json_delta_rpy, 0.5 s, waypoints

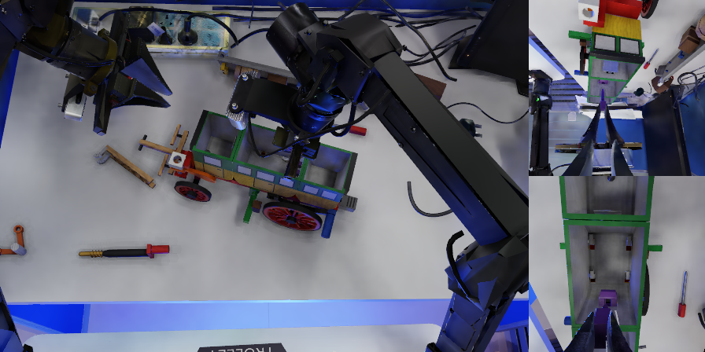R 314 -77 196, 3 18 -98, 95 -31 -2, 12. L 351 95 266, -8 -70 -71, 99 -11 -1, 16. Camera -4 10 856, 38 -7 -92, -4 -100 6

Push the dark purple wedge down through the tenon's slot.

{"right": {"position": {"x": -1.4, "y": -7.5, "z": -8.1}, "rotation": {"roll": -0.6, "pitch": -0.8, "yaw": 0.3}, "grip": 0.00}, "left": {"position": {"x": 0.2, "y": -0.1, "z": 0.0}, "rotation": {"roll": 0.0, "pitch": 0.0, "yaw": -0.1}}}
